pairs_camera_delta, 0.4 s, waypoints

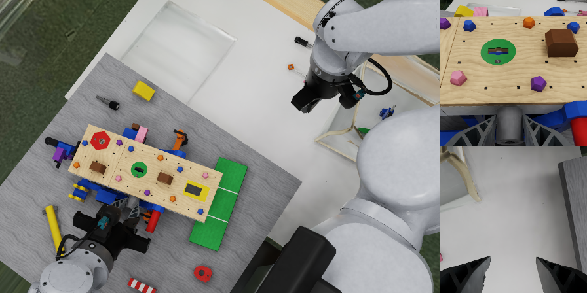R 179 -82 1039, -10 40 91, -74 58 -34, 34. L -171 114 1010, 25 -49 84, 94 34 -8, 20. Camera 1240, 0 -23 -97

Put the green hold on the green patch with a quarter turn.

R: position x=+107 y=-9 z=-1 rotation rx=+7.5 ry=-4.1 rz=-22.3 grip=+1 | L: position x=+0 y=+0 z=+0 rotation rx=+0.0 ry=+0.0 rz=+0.0 grip=-20
